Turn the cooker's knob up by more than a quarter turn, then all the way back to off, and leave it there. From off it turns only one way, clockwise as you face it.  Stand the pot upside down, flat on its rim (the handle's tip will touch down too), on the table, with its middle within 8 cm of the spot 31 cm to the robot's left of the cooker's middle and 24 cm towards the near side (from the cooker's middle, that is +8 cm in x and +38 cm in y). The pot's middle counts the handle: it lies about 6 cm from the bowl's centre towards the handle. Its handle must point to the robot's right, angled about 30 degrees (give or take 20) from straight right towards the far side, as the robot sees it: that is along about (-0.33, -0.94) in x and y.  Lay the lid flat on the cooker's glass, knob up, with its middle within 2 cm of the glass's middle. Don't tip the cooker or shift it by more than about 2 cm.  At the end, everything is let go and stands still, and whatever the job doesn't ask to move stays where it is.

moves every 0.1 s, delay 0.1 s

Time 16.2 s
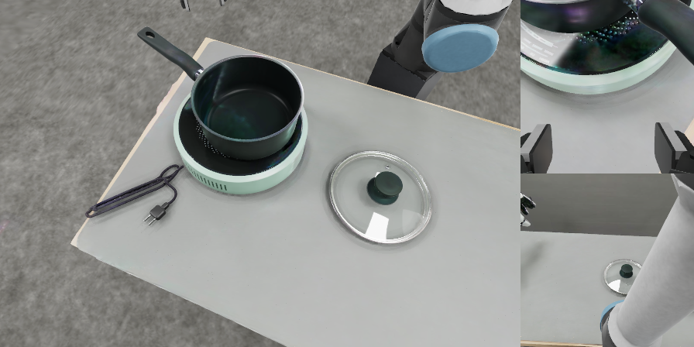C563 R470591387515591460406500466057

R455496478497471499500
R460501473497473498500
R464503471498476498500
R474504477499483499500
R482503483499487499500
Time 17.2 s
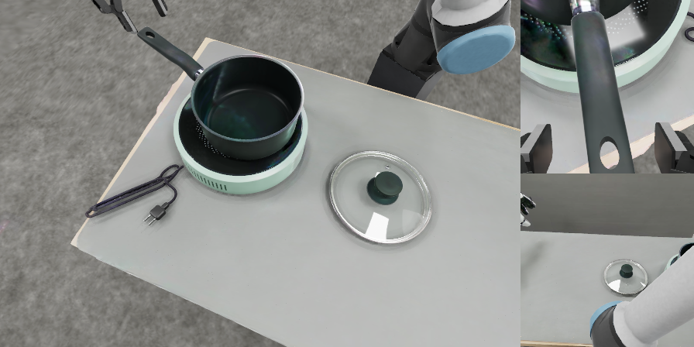C563 R450592375534588467430500429057

hold
R500504499498500499500
R500508499497500497500
R500517498493499494500
R501523499491499491500
R502525501488500488500
R504521504487502486500
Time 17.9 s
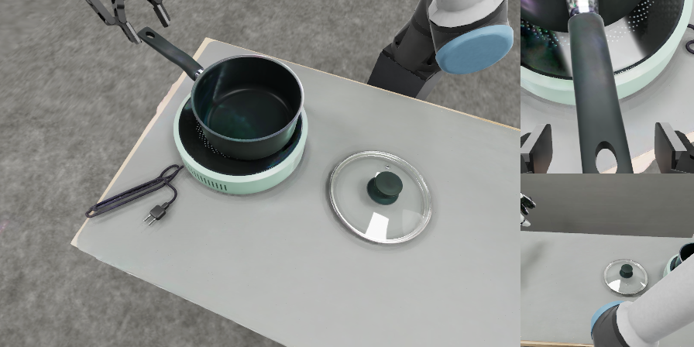C563 R450599374542581459430500428057

R506513508484503484500
R508507510483504484500
R509502512483504483500
R510501512483505484500
R510500512483505484500
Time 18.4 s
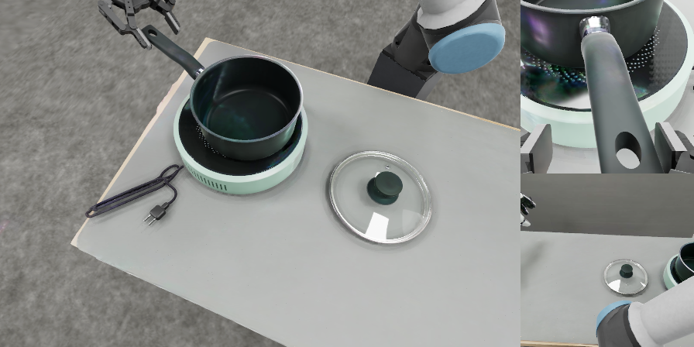C563 R454602378557555438427500432057

R511499511482505484500
R511499511482504484500
R511499511482505485500
R509499509482504485500
R507499507482503485500
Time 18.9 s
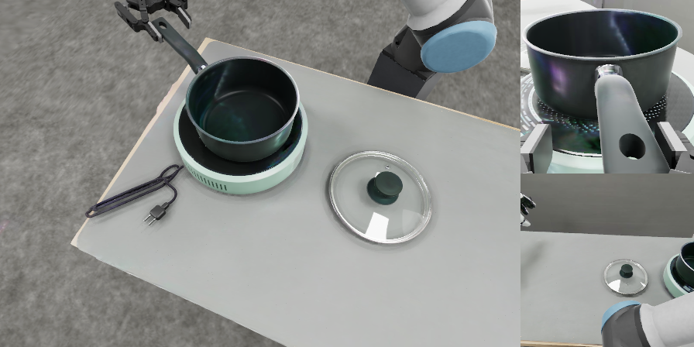C563 R460601382561521423422500438057

R502500504481500485500
R499500502481499485500
R496501499482498486500
R496500498484497487500
R497501498489498490500
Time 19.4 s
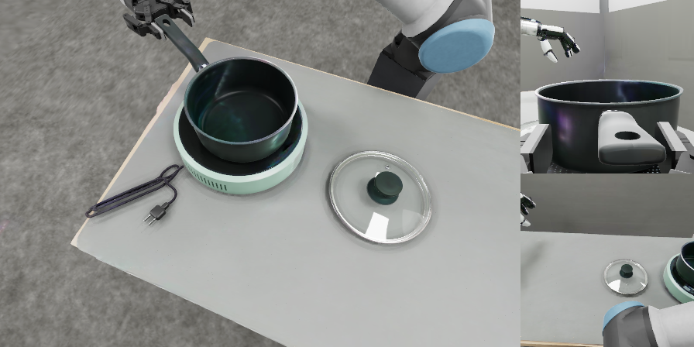C563 R459600383562485423422500437057

R498501499492498493500
R500501499496499497500
hold
hold
hold
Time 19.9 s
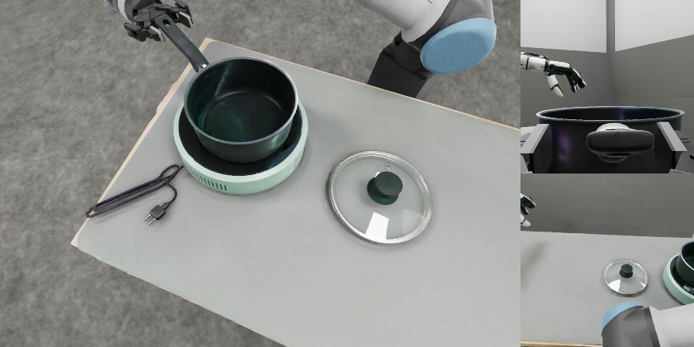C563 R459600382563476426424499435057

hold
R501501498499500499500
R502501496498500498500
R505502491496500495500
R507503487494501494500
R511504482493501494500
R513505480493501495500
R517505478495500495493
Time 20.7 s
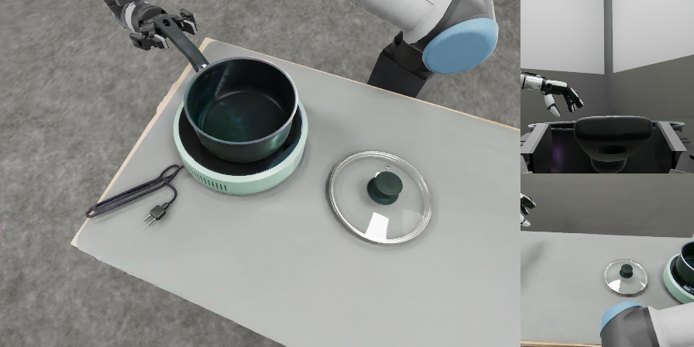C563 R462602376560465428423499436057

R518504477497500496493
R518503479498500498491
R516502481498500499500
R512500486
R508499490
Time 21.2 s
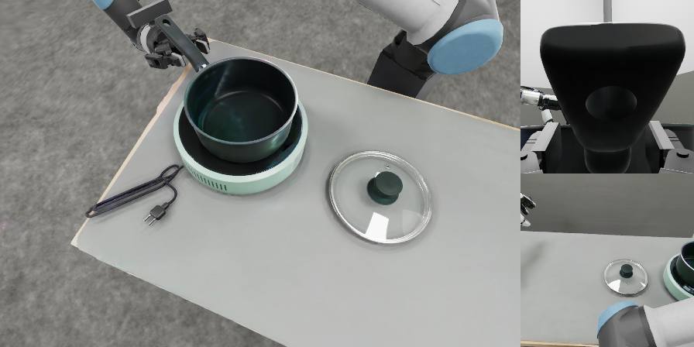C563 R470604367558459430423500436048

R504498495500500500480
R502497498500500500480
R500497499500500500460
R500497500500500501470
R500497500500500501472
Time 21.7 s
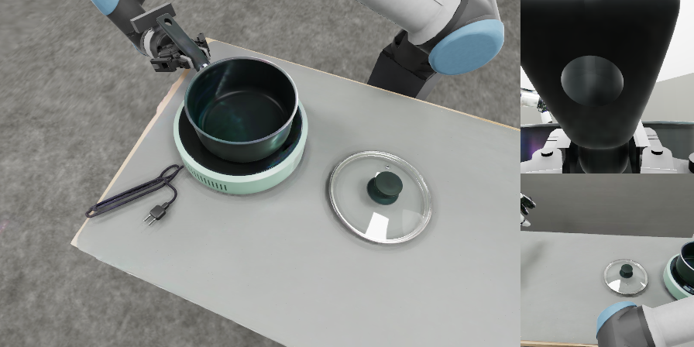C563 R471604366558459430423500436028

R500497500500500501472
R500498500500500500472
R500498500
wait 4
R501497499501500501490
R501494498502500502490
R503488496504500504490
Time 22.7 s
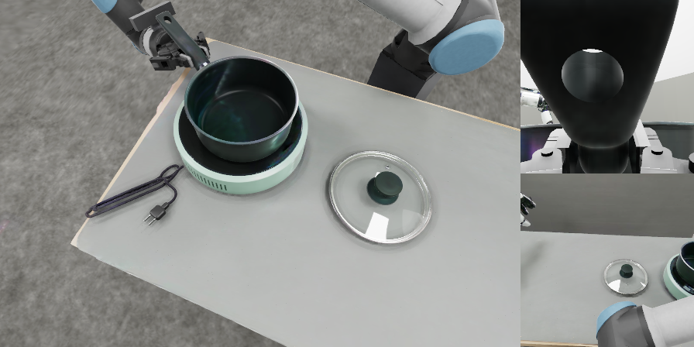C563 R471603366559460430423500436028

R504484495506500505490
R507477492509500507490
R509473490511500509490
R511466487513500511490
R512463486513500511490
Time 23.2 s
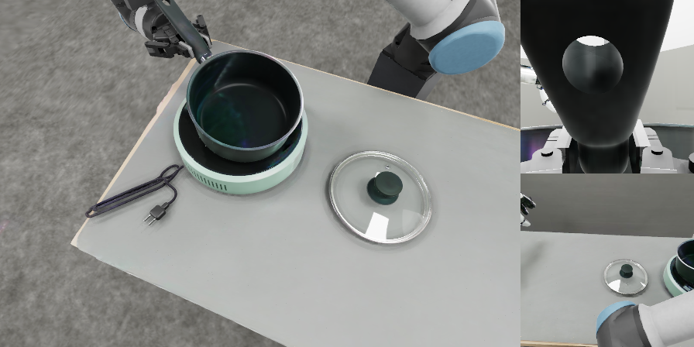C563 R474592362562477425423500436028

R514459483514500512490
R515458482514500512490
R517458481513500514490
R518459482512499514490
R519466485507498516490
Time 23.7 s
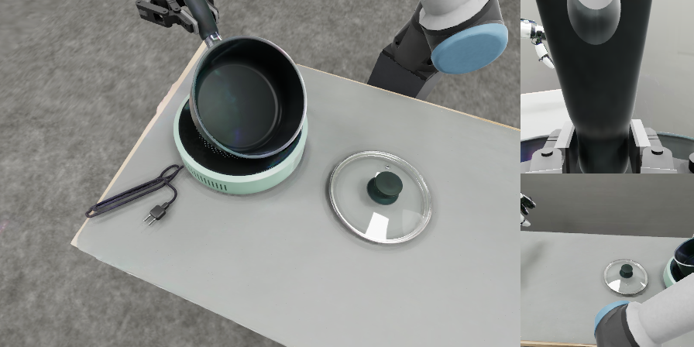C563 R481574355564506424424498436028

R519471487503497517490
R520481491495495520490
R522486492492493522490
R523493495488491523490
R524495496486491523490
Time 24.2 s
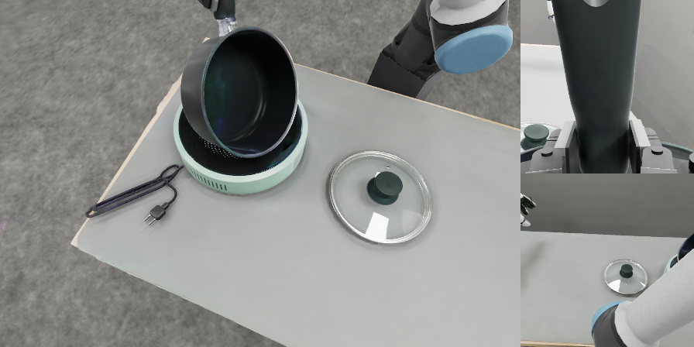C563 R490564350566522428433472431028

R525497497485490523490
R526498496485489523490
R528499496485488523490
R529500496484488522490
R530501496484488522490
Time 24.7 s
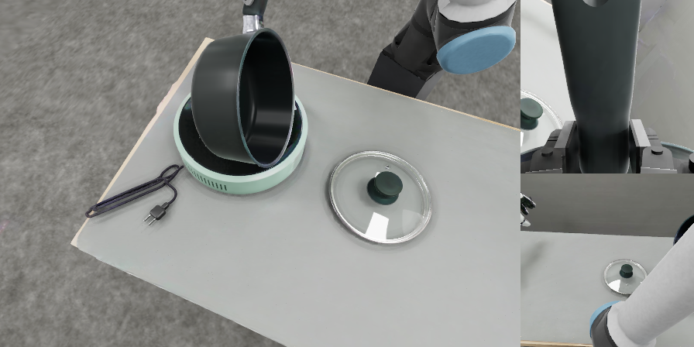C563 R502563349568530433462436433028

R529502496484488522490
R530504496484488522490
R530505496484487521490
R531506496484486520490
R531506496484486520490
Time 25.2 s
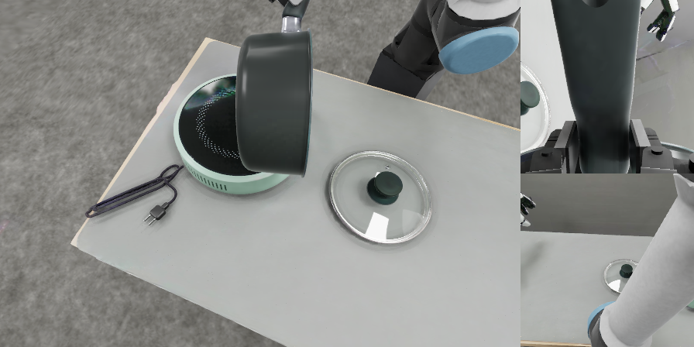C563 R516564347570537438499415448028

R532508496484486520490
R533509495484486520490
R533511495484485520490
R533511495483485520490
R533513496483484519490
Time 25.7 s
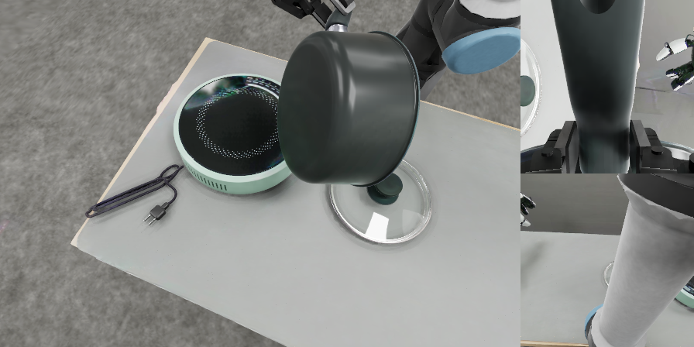C563 R530568345570544444536410475028

R534514496483484519490
R534516495484483518490
R534516495484484518490
R534517495484483517490
R535518496483483517490
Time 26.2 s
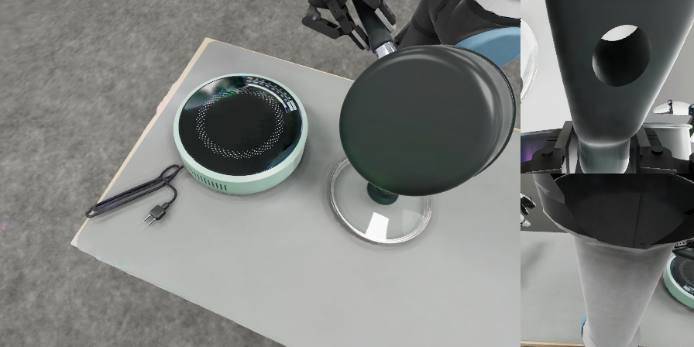C563 R546575343570551450562422509028

R535520495483482517490
R535520495484482517490
R535521495484482516490
R535521495484481516490
R536523495483481515490
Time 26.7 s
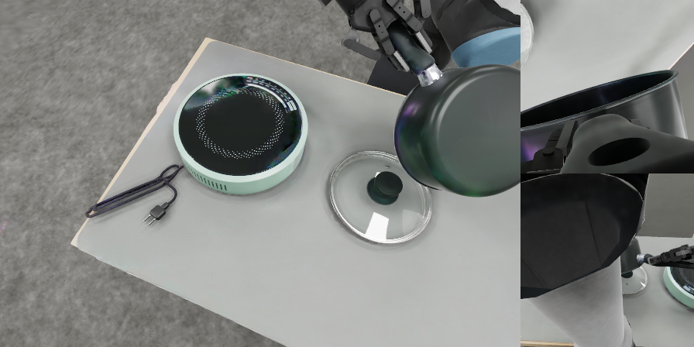C563 R562583341570557456572447545027

R536524495484481516490
R536525495484481515490
R536524495484480515490
R535523495484480514490
R534523495485481513490
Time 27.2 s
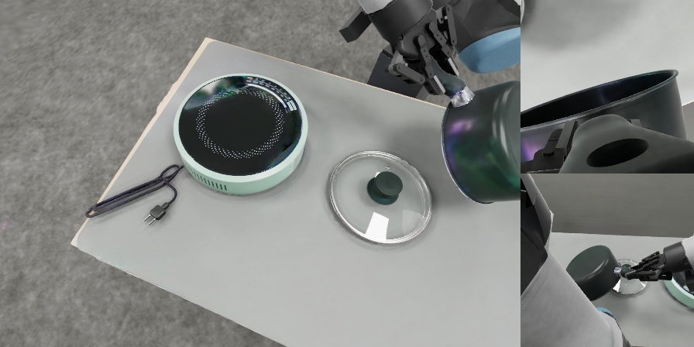C563 R578594339568563462562479576027

R529520496487484511490
R525517496489487509490
R516512497493491506490
R512509498495493504490
R505505499498497502490
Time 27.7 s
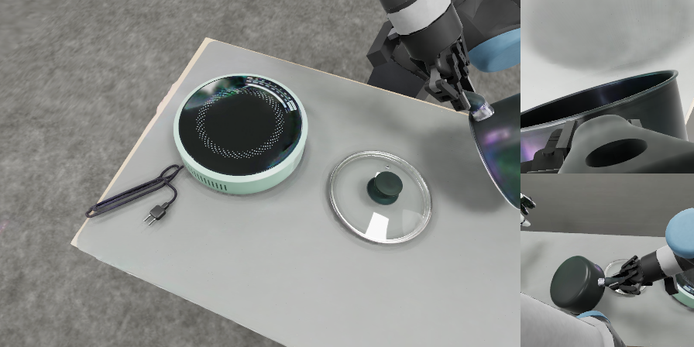C563 R588601337566567466547499588027

R502502499
R500501499
hold
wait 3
R500503500500499499490
R500505500
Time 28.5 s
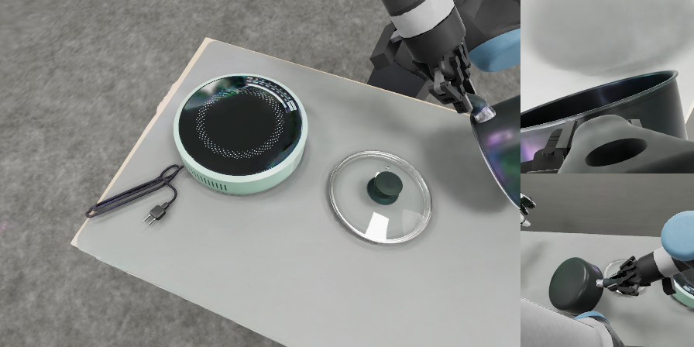C563 R589601337566567466546500589027

R500510501500497499490
R500514502499496500490
R499518502499496499490
R498519503499497499490
R495519503
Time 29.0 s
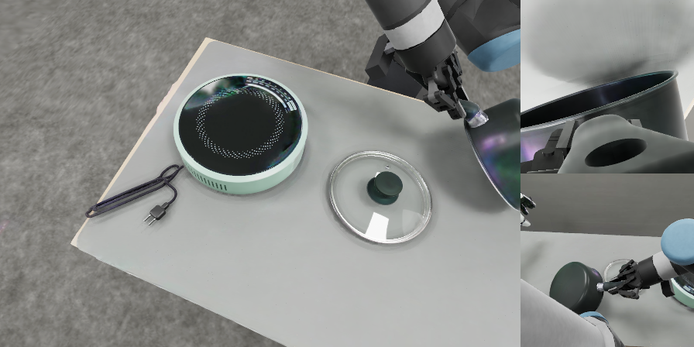C563 R588607337568566468542500591027

R493519504500499499490
R491520505500500498490
R490521505
R490524506499500498490
R490525505
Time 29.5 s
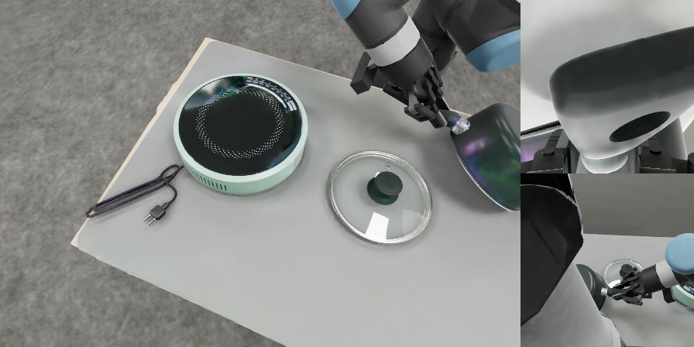C563 R584616339570564468542500591027

R491527505499500497490
R491526505
R493525505
R494523504500500499490
R496520503
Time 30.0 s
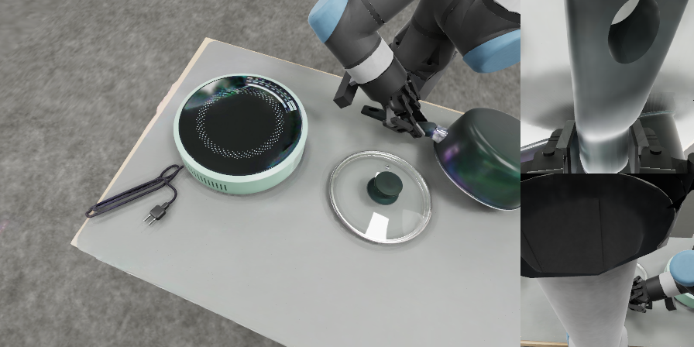C563 R581627341571562467542500591027

R497518502
R498514502
R498513502
R499509502
R499508502
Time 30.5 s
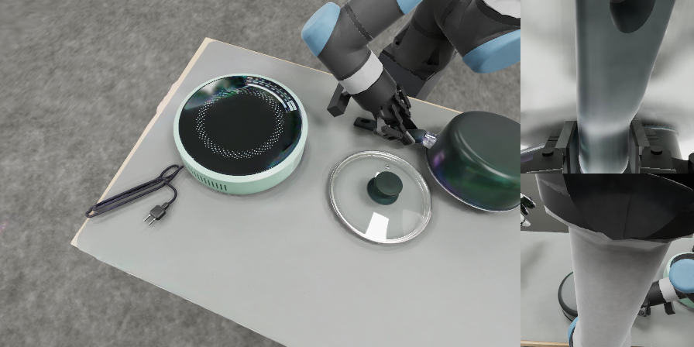C563 R579633341572561467542500591028

R500505502500500500524
R500504502500500500524
R500502502500499500524
R500501501500499500516
hold
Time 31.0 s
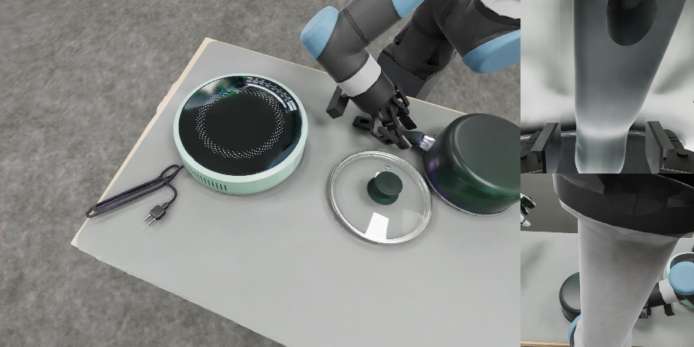C563 R580634342572561467541500591052

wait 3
R500496500501500501500
R500492500501500503500
R498481499503500507505
R497473498504500510505
R495464493507500515517
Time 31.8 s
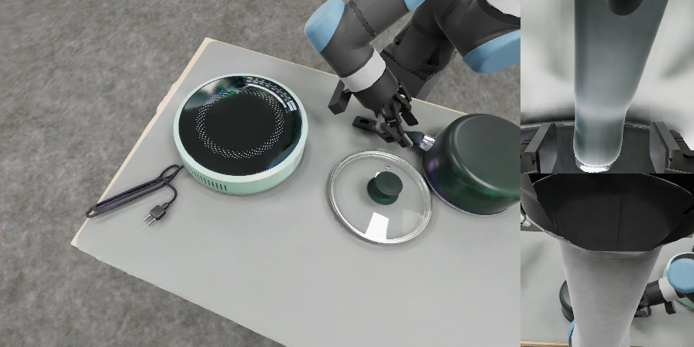C563 R579629342568567469541500591057

R492461488508500518513
R487462479509500522518
R483465473510500523507
R479475466510500524506
R476481461511500524500
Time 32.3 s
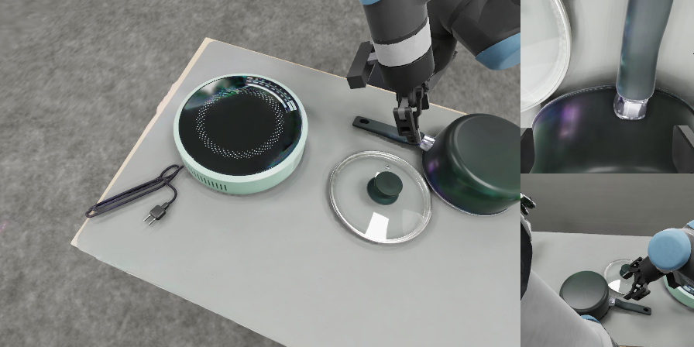C563 R573614333543588481542499591076

R474492456510500525500
R472496453511500525500
R474500457509500522500
R477500462509500519500
R484500473506500513500
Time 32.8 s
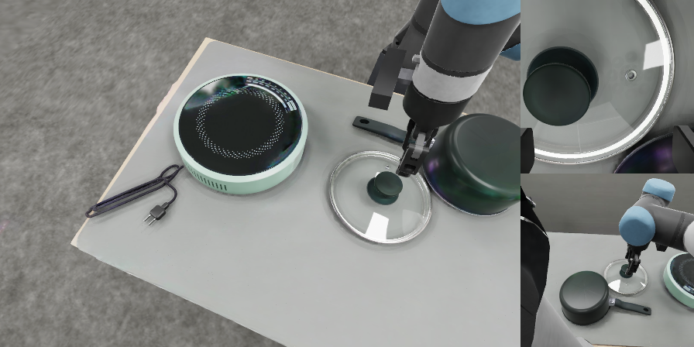C563 R561612314509600496542500591076

R489500480504500510500
R495499490501500505500
R498499495
R499498499
R499498499
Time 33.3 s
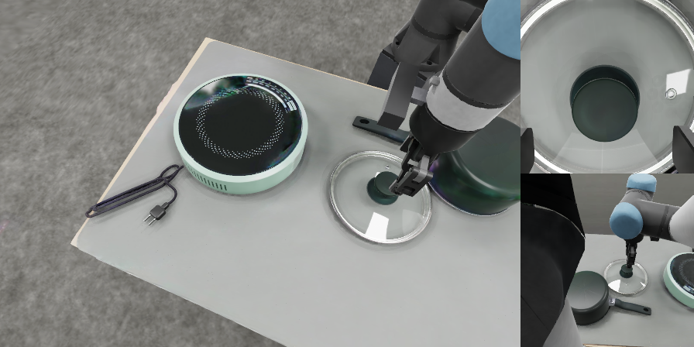C563 R559612309500600500541500591076

R500499499
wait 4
R500503500
R500507500
R500516501
R501523501
R501529502501500499492
R502531502501500499492
R501528502501500499491
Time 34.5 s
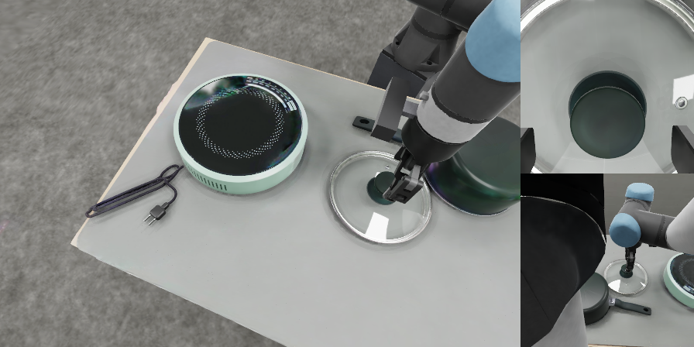C563 R559621309500600500541500591068

R501523501
R501515501
R502512501
R501506501500500500482
R501504501500500500482
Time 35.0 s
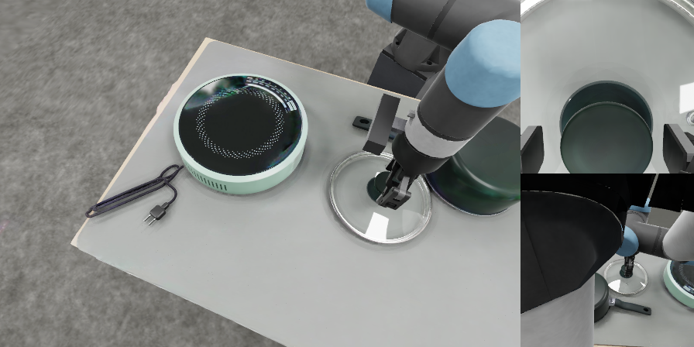C563 R559628309500600500541500591064

R501501502500500500460
R501500502500500500460
R501500501500500500460
R501500501500500500460
R501500501500500500460
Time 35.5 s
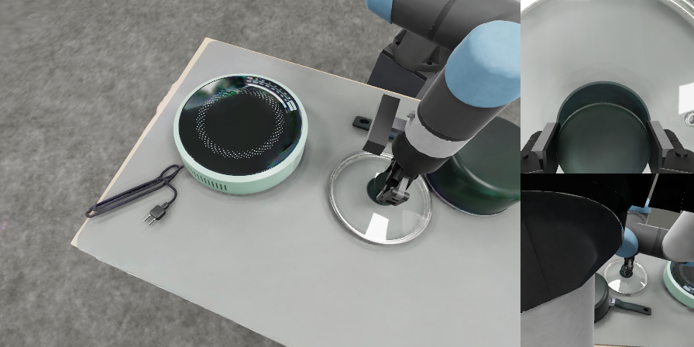C563 R559628309500600500541500591047

hold
R501494501
R500488501
R499472501
R498461500
R492449503
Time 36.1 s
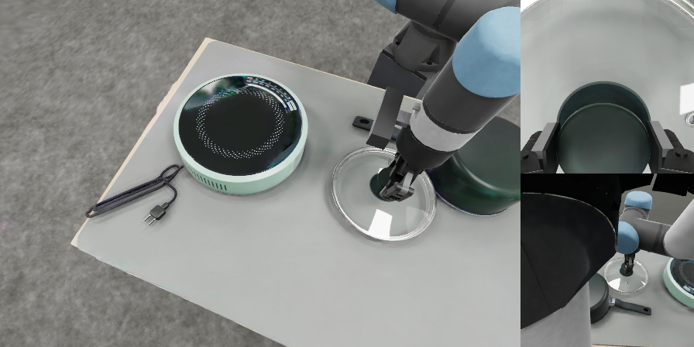C563 R559620310500600500541500591047

R487446505
R472453512
R463462516
R450479524
R445488526
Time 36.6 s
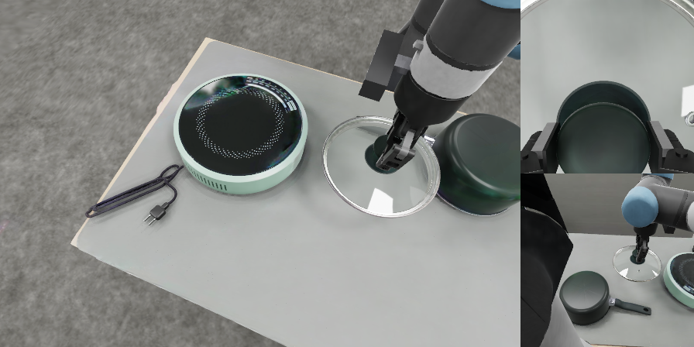C563 R547602316500600500541500591047

R440497529
R439499529
R439501529
R439502529
R439502529
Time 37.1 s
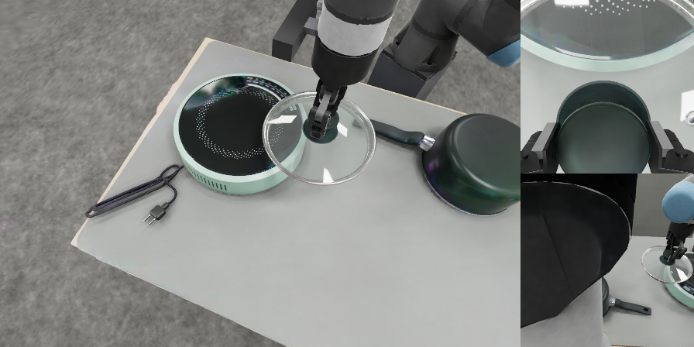C563 R521602329500600500541500591047

R438502529
R442504527
R446507525
R458512520
R466515515
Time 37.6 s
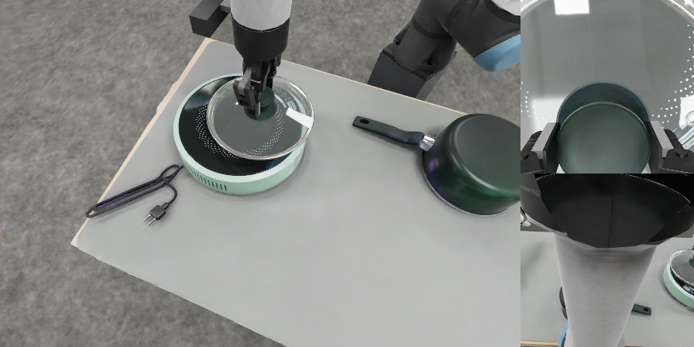C563 R497604341500600500541500591047

R480515508
R487513505
R494509502
R497507501
R499504500
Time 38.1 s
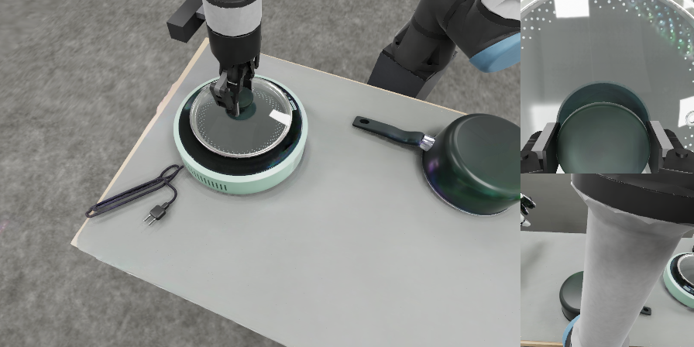C563 R491609344500600500541500591047

R500502500
hold
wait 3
R500501500500500500529
R500501500500500500529
R500501500500500500529
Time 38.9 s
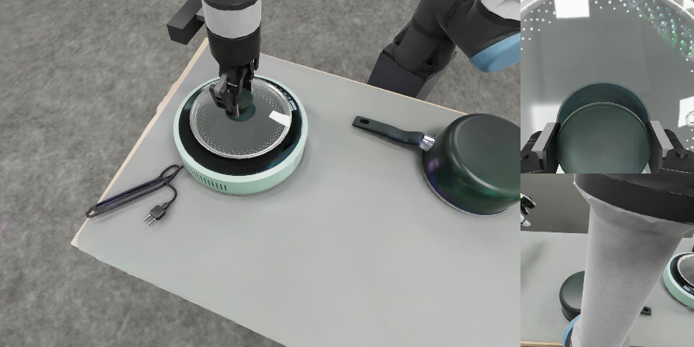C563 R491610344500600500541500591055

R500501500500500499521
R500496500500500499509
R500490500
R500477500
R499467500
